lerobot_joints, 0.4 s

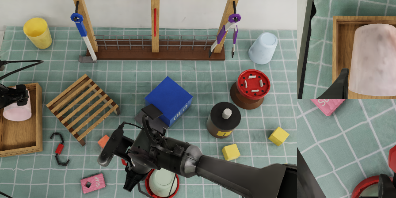R joints 64 104 -76 0 59 -1, 165 41 79, 5 12 -99, 90 -43 0, 18. L joints 19 89 -60 -5 45 10, 339 399 101, 34 5 -94, 17 -99 1, 78. Camera -4 -1 862, 41 2 -91, 2 -100 -2
{"right_j1.pos": 63.8, "right_j2.pos": 103.5, "right_j3.pos": -76.0, "right_j4.pos": 0.1, "right_j5.pos": 58.8, "right_j6.pos": -1.3, "right_grip.pos": 18, "left_j1.pos": 19.1, "left_j2.pos": 89.3, "left_j3.pos": -60.5, "left_j4.pos": -4.8, "left_j5.pos": 44.6, "left_j6.pos": 10.5, "left_grip.pos": 78}

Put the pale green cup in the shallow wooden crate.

{"right_j1.pos": 63.9, "right_j2.pos": 98.7, "right_j3.pos": -76.3, "right_j4.pos": 0.1, "right_j5.pos": 60.9, "right_j6.pos": -0.9, "right_grip.pos": 36, "left_j1.pos": 8.2, "left_j2.pos": 76.9, "left_j3.pos": -53.0, "left_j4.pos": -2.4, "left_j5.pos": 48.1, "left_j6.pos": 18.6, "left_grip.pos": 79}
